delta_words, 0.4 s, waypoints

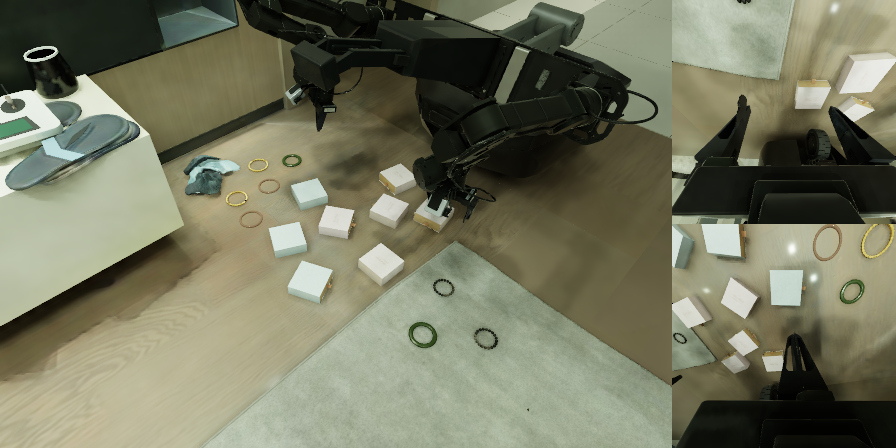R -51 700 1058, -14 98 -14, -38 8 92, 0. L 291 767 788, 12 98 14, -79 1 61, 101. Camera 948, 0 73 69, 100 0 0

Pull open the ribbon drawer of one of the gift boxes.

R right 135 down 56 near 44 tipnear 1 cw 3 tipright 3 L left 30 down 108 away 77 tipaway 8 tipright 5
